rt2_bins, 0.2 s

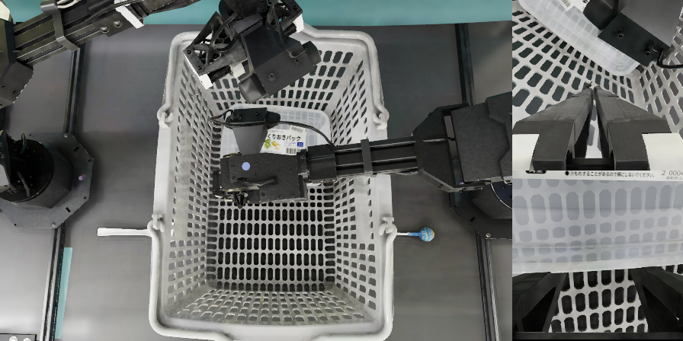R -21 -2 76, 10 -22 -97, -2 -98 22, 43. L 110 19 274, -8 -12 -99, -55 83 -5, 0. Camera -161 -7 795, 24 4 -97, 3 -100 -3

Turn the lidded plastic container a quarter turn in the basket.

0 129 128 129 128 128 128 86 127 129 128 128 128 129 255
